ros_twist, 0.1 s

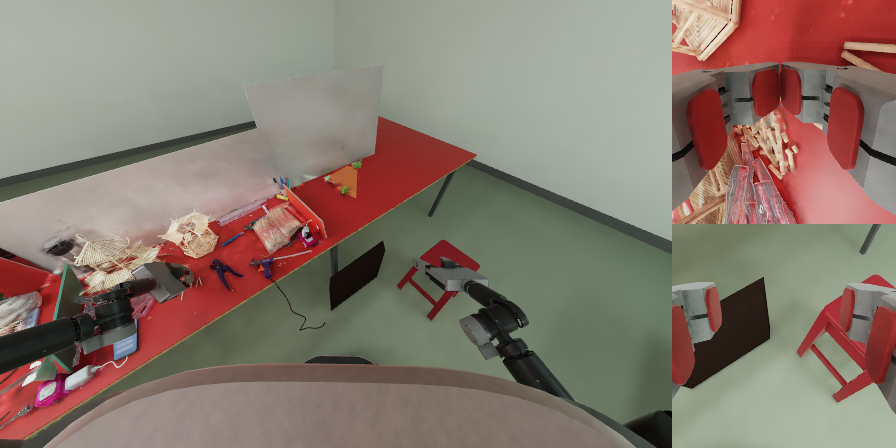R 538 -407 60, 75 0 -67, -1 -100 -2, 106. L 487 700 15, 55 30 -78, -53 -60 -60, 10. Base. Camera 81 1 808, 67 2 -74, 1 -100 -1

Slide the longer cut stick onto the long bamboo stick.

right_twist: {linear: {x: 0.000, y: 0.000, z: 0.000}, angular: {x: 0.00, y: 0.00, z: 0.00}}
right_gripper: {position: 0.106}
left_twist: {linear: {x: -0.023, y: -0.021, z: 0.000}, angular: {x: 0.00, y: 0.00, z: 0.00}}
left_gripper: {position: 0.009}
cmd_vel: {linear: {x: 0.000, y: 0.000}, angular: {z: 0.00}}
